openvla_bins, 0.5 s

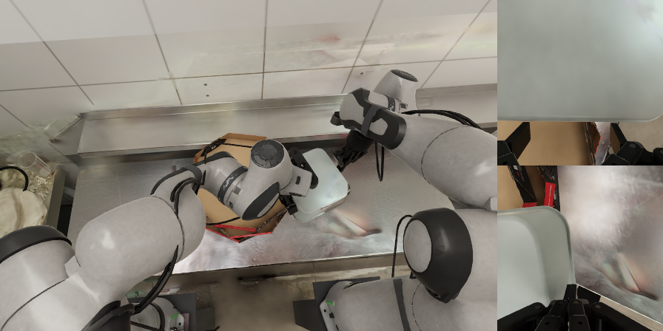R 300 8 980, -22 65 73, 88 -18 43, 0. L 106 94 934, 20 35 92, 45 80 -40, 88. Camera 1213, -1 -42 -91

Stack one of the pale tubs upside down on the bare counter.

169 132 130 128 125 124 0 169 136 129 127 125 124 255
